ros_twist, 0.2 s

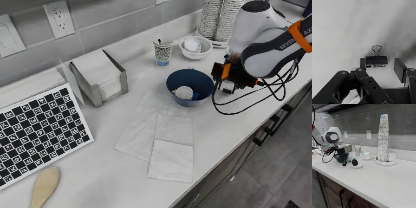R 556 0 17, 6 -13 -99, 90 44 0, 50. Camera 258 602 592, 52 -42 -74, -62 -78 1

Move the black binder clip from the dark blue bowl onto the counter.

twist: {linear: {x: 0.003, y: 0.000, z: 0.113}, angular: {x: 0.00, y: 0.00, z: 0.00}}
gripper: {position: 0.050}
